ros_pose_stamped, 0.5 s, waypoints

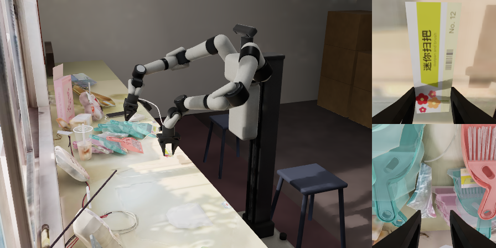R 534 -250 132, 32 -4 -95, 16 99 1, 33. L 418 92 56, 2 0 -100, -100 4 -2, 39. Camera 927 1693 812, -33 -88 -34, -94 35 0
right_pose: {position: {x: 0.5343, y: -0.2501, z: 0.1317}, orientation: {x: 0.080, y: 0.983, z: -0.009, w: 0.165}}
right_gripper: {position: 0.0330}
left_pose: {position: {x: 0.4176, y: 0.0923, z: 0.0559}, orientation: {x: -0.691, y: 0.723, z: -0.006, w: 0.007}}
left_gripper: {position: 0.0389}

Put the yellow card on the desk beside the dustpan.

right_pose: {position: {x: 0.5719, y: -0.1786, z: 0.1167}, orientation: {x: 0.073, y: 0.967, z: -0.019, w: 0.245}}
right_gripper: {position: 0.0344}
left_pose: {position: {x: 0.3828, y: 0.1712, z: 0.0242}, orientation: {x: -0.696, y: 0.718, z: -0.002, w: 0.004}}
left_gripper: {position: 0.0350}
